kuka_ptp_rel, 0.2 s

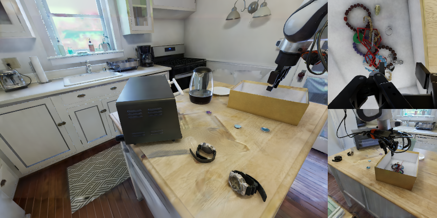R joints -13 4 -23 -132 3 145 -31, 457 -323 149, 15 -8 -99, 11 99 -6, 50. Camera 302 467 382, 71 -53 -47, -63 -78 -6

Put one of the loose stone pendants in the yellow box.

PTP_REL {A1 0.84, A2 -2.39, A3 0.48, A4 -2.93, A5 -2.07, A6 0.50, A7 2.90}
GRIP(50.3)
